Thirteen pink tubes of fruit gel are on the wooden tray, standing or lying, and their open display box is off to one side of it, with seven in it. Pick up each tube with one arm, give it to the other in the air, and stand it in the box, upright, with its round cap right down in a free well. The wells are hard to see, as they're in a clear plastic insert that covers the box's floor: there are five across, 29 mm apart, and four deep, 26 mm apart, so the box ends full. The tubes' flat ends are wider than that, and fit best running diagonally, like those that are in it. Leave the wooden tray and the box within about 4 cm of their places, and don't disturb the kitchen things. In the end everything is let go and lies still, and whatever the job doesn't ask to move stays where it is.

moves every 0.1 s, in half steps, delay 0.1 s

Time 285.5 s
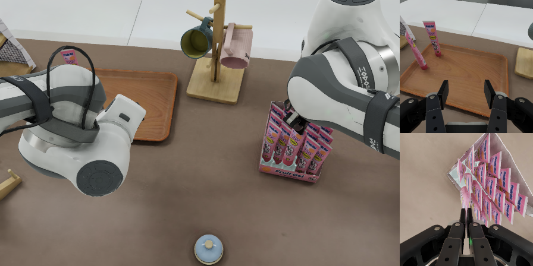C555 R555667366500600502578498563005e599577255 L446673391484552584598498519058e400575260

R514514496501488496495 L440538537497488500500
R513514495501488496495 L438536541499488501500
R513512495501488496495 L429536549500486500500
R513510495501490496495 L447530541499490501500
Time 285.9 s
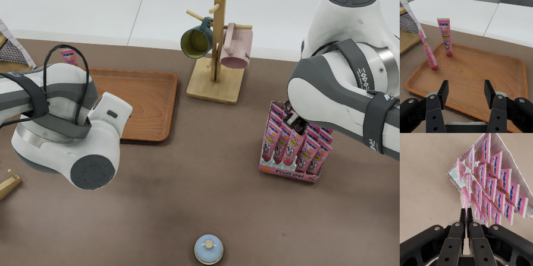C555 R555668366500600502576498564005e599577255 L435677394478552583596499526057e400575263

R511506497501494496495 L443532545499488501500
R507502498 L439534550500488500500
R503498497 L429538554500486500500
R500496497 L446534545499490499500
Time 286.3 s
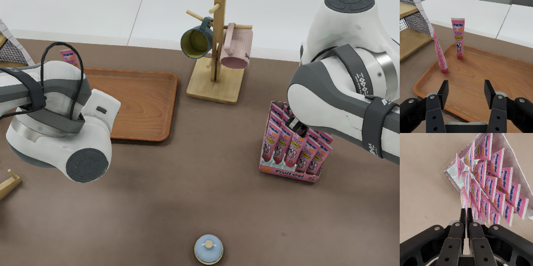C555 R556670366502600502574497567005e599577255 L426680399472551581594499533057e400575268

R500496497 L443536548499488501500
R498496496 L439536550499488501500
R498496496 L429536554501486501500
R498496496 L444534547500490500500
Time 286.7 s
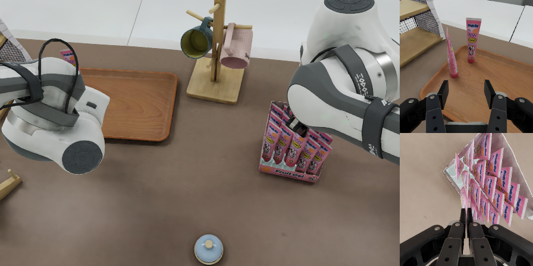C555 R557670366503600503574496567005e599577255 L416684403466550579592500540057e401576273

R498496496 L448536545500492500500
R498496496 L457536542499492501500
R498498496 L459534539499494501500
L464532537499494501500
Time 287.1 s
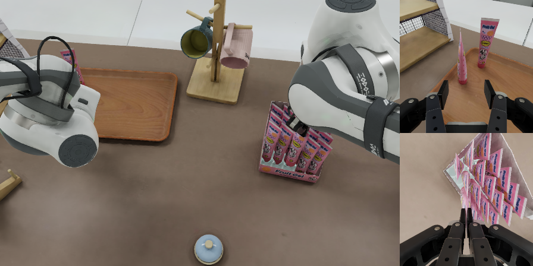C555 R557669366502600503574496567005e599577255 L409687407462550578590499544057e401577278

L475528531
L482528529
L486528528
L487530526
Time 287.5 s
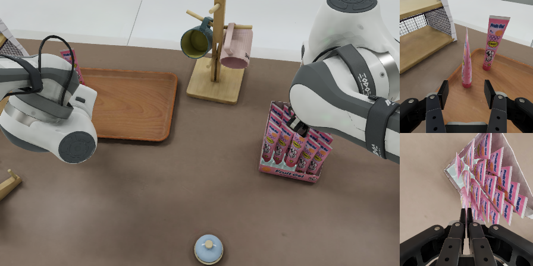C555 R557669365502600503574497567005e600577255 L405690410459550577588500547057e401578282

L487530526
L488528525
L488528525
L488528525
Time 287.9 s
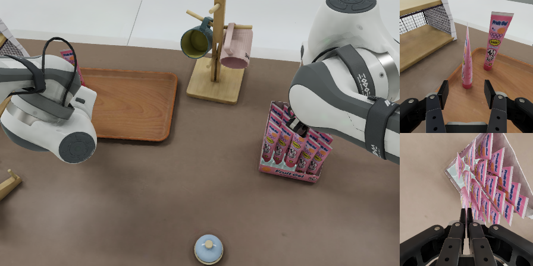C555 R556669365502600503574497567005e600577255 L404692411459550577588500547057e401579285

L491526522
L491522519
L492518517
L494514516
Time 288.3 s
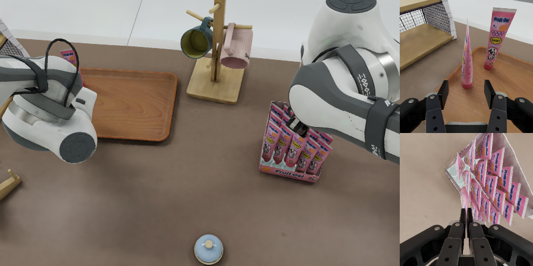C555 R556669365502600503574497567005e600577255 L403694412459550577588500547057e402579287

L494512516
L492512515
L494512513
L496512510
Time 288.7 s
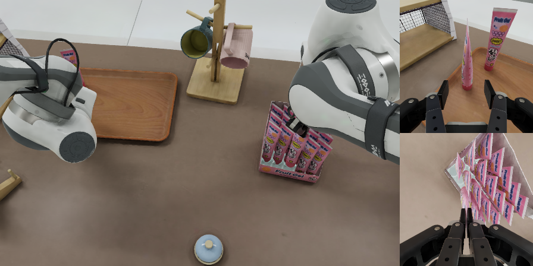C555 R556669365502600503574497567005e600577255 L403694413459549577588500547057e402579288

L500508506
L503504503
L504498498
L503496497
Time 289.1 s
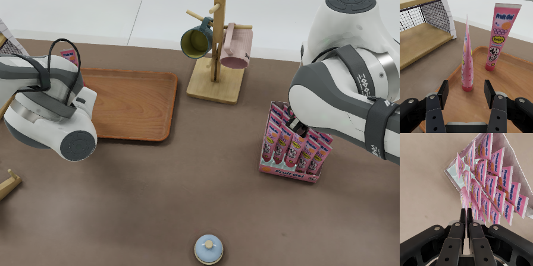C555 R556669365502600503574496567005e600577255 L402696415459550576588501547057e402580290

L503496497
L501496496
L501496496
L500496497
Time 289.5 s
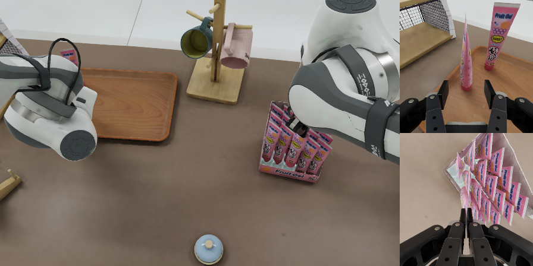C555 R556669365502600503574496567005e600577255 L402696415459550576588500547057e402580290

L500494497
L498494496
L498494496
L498494496
L498494496
L498496496
L498498496
L498500496
L498502496
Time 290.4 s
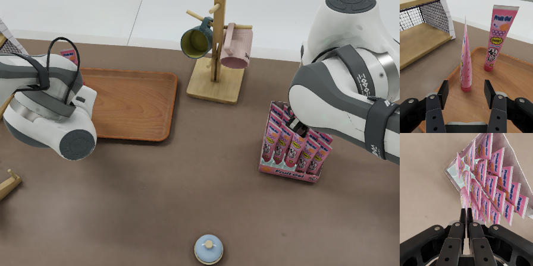C555 R556669365502600503574496567005e600577255 L403695415460550577588500547057e402580290

L500502494
R499506501 L491510510
R499512501 L483518528
R499518499 L478524539
R499524499 L477532552
R499528499 L483538557
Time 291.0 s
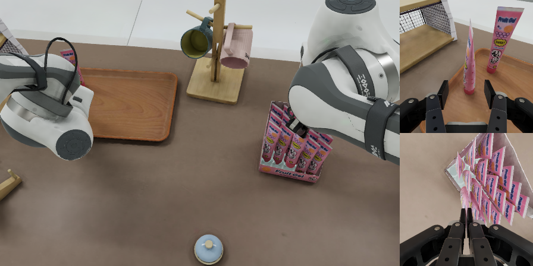C555 R557670365502600502574497567005e600577255 L400695416459549577589501546057e401580290

R499528501 L486542560
R497524503 L491542554
R497520503 L495538550
R497516506 L499532540
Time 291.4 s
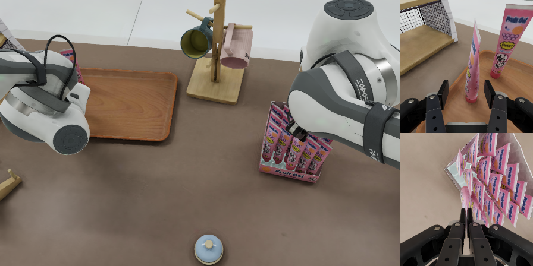C555 R557672364503600502574497567005e600577255 L397698420459549577588501547057e401582295

R497512506 L502526534
R497512506 L504520528
R497510506 L504518525
R497508506 L504518522
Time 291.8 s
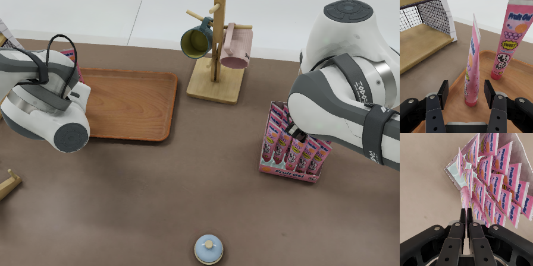C555 R557673364502600502574497567005e600577255 L396699422459550577588501547057e401583297

R497504506 L505518521
R499504504 L505516518
R499506504 L504514514
R500506503 L503508508499498499476
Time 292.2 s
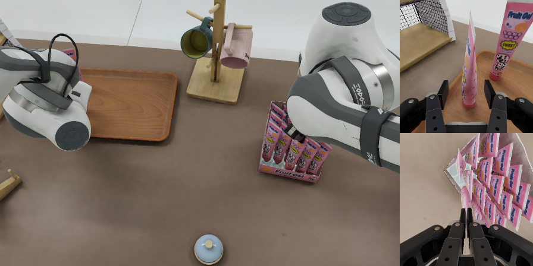C555 R556674365503600503574496567005e599577255 L397700424459550577588500547057e402584299

R499506501 L503502503500500500476
R500506500 L501498501501500499460
R500506500 L501498499501500499462
R500508500 L503498497500500500467
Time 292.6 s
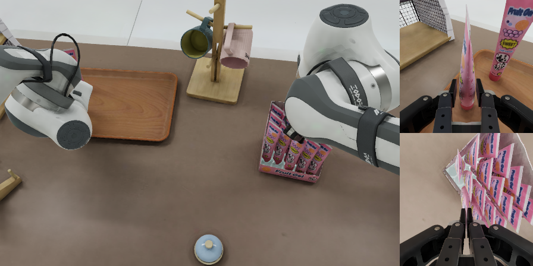C555 R556675365503600503574496567005e598577256 L397701425459550576588500547028e402585300

R500508500 L504496496500500500476
R500508500 L503496494500500500476
R500508500 L503496494500500500476
R500510500 L503496494
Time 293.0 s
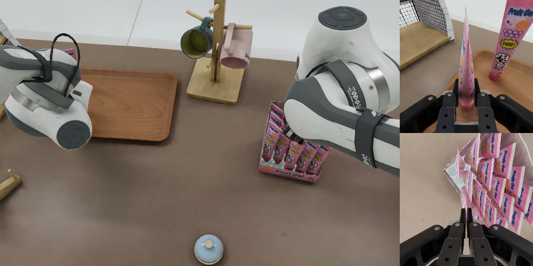C555 R556676365503600503574495567005e598577256 L397701425459550576588500547023e402585300

R500510500 L503496494
R500512497 L503496494
R500512497 L503496494
R501512499 L503496494
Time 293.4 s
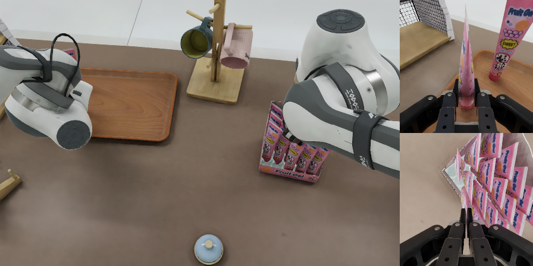C555 R556677365504600503574495567005e598577256 L397701425459550576588500547023e402585300

R500512500 L503496494
R500508500 L501496496
R500504500 L498496496
L497496494
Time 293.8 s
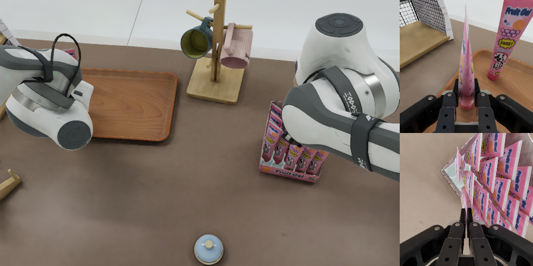C555 R556679365504600503574495567005e597577256 L398701425460550577589500547023e402585300

L496496496
L496496496
L497496494
L497498494
L498500496
hold
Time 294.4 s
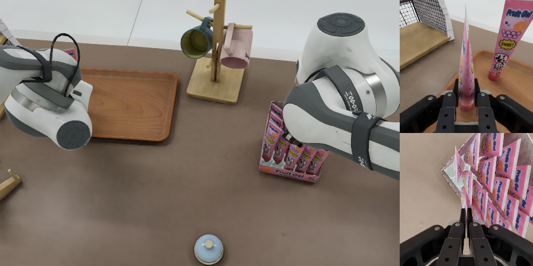C555 R557679365503600503575496566005e597577256 L397701424460550577588500547023e402585300

hold
hold
hold
hold
R500500500500498500514 L500492500
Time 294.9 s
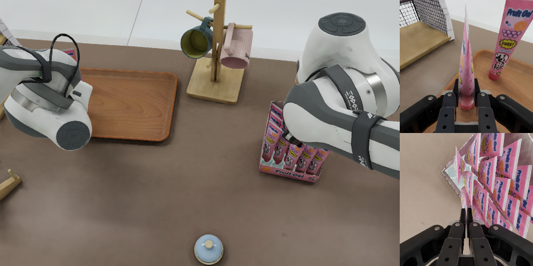C555 R556679365502600503575496566005e597577256 L397701424460550577588500547023e402584299

R500500500500498500507 L500486500
R500500500500498500507 L504460496499502501490
L509438490499506501490
R499496499 L527426476497512503490
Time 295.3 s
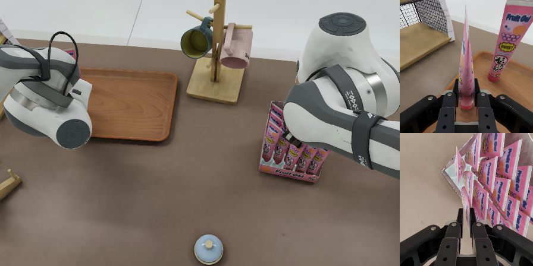C555 R556679365502600503574496567012e597577256 L398699424459550576588499547023e401584298

R499492499 L545424462496516502490
R499490499 L546438458496514502490
R499480499 L559452456496516502490
R499470499 L570466456497516503490
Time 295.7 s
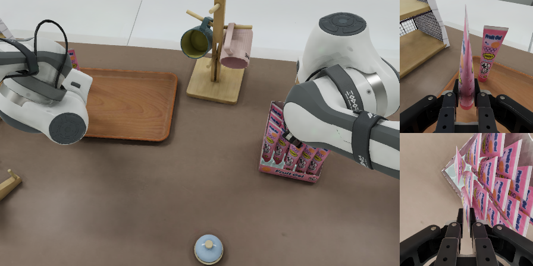C555 R556679365502600503574496567012e597577256 L403688421465551578591499542023e401580289

R499460499500502500500 L581476455497518503490
R498464496 L562486467497512503490
R500452492497508500500 L565486467497512503490
R499442489497516500500 L565482467497514503490
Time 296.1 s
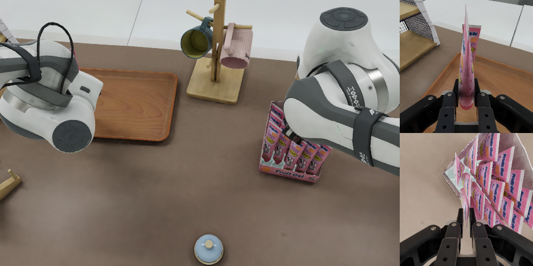C555 R556676366502600504574496567012e598577256 L414685415470552580594499535023e401578282

R497430489497522500500 L576478464497516503490
R497440489499520501500 L559480470499512501490
R488432486499526501518 L564478469499514501490
R482426484497532500518 L566478466499514501490
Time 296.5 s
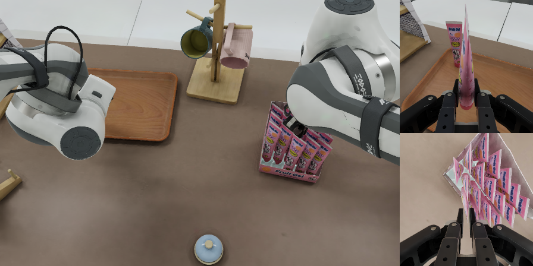C555 R556670367501600503578497562012e599577256 L424683410475552582596499529023e402577278

R475414483497538500518 L579476461497516503490
R480430487499530499505 L561480469497512503490
R475426486499532499500 L565478467499514501490
R472424486499536499500 L568476467499514501490
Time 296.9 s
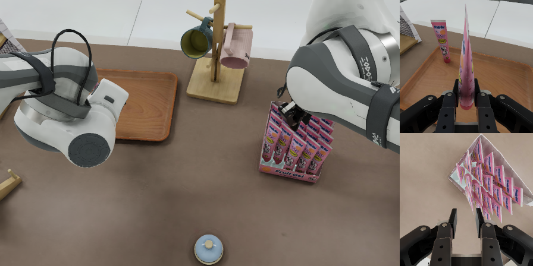C555 R553661366501600503586498551030e599577255 L434680406480553583597499523023e402576274

R465414485497540500500 L577476462499516501490
R472430486497532500500 L561480472500514503490
R473428489499534499500 L564478469500514503490
R471428490499536499500 L568478467500514503490
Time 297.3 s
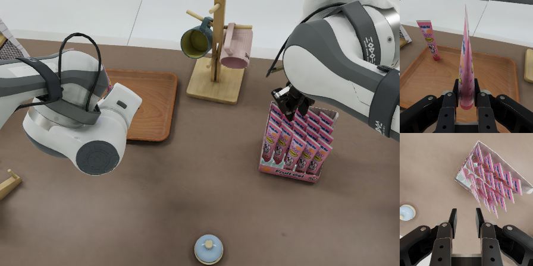C555 R549652365500600502592499540030e599577255 L443678401485553584598499518023e402576271

R466420490497542497500 L579474461499516501490
R471436493497532497500 L562478470499512501490
R470434497498534496500 L564476469501514501490
R469432499498536496500 L568476467501514501490
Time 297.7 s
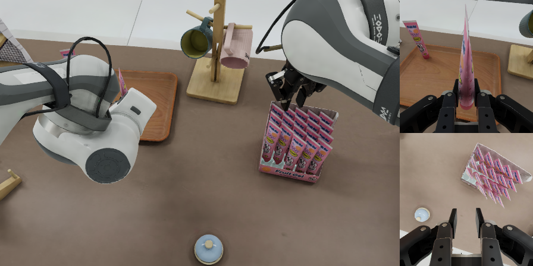C555 R544641364498600502597501525030e598577255 L454675396491553584599499511023e403575268

R464424497497542494500 L580474462500516503490
R472438499497534494500 L562478470500512503490
R465442500498534493500 L565476470501514501490
R459448501498538493500 L568474470501514501490
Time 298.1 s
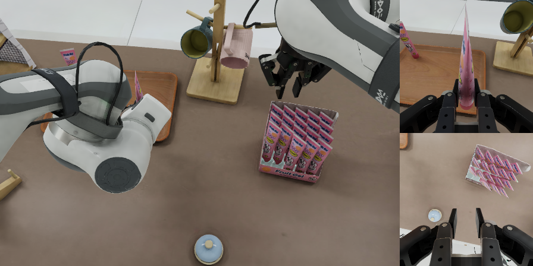C555 R540632363498600501599502511030e594578257 L464673391496553585600499504023e403575266

R450444498498542493500 L579472466501516501490
R460456499500534494500 L565476476501512501490
R452468500500534494500 L570472477501514501490
R442478496500538494500 L575470477501514501490
